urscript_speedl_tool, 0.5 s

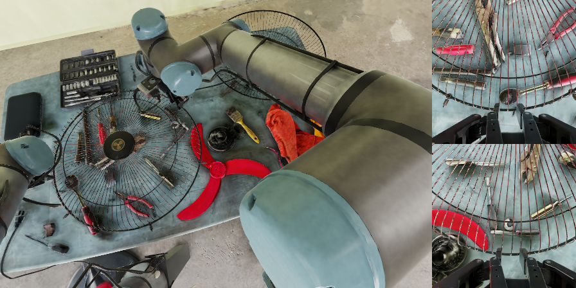R -143 619 384, 0 100 -1, -72 1 69, 33. L -532 621 132, 0 100 0, 34 0 -94, 31. Camera 757, 0 94 34, 100 0 0

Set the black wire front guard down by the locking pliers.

speedl(in_tool([0.039, 0.039, 0.022, 0.00, 0.00, 0.00]), a=5) # right
rq_move(255) # right
speedl(in_tool([-0.052, -0.018, 0.023, 0.00, 0.00, 0.00]), a=5) # left
rq_move(254) # left
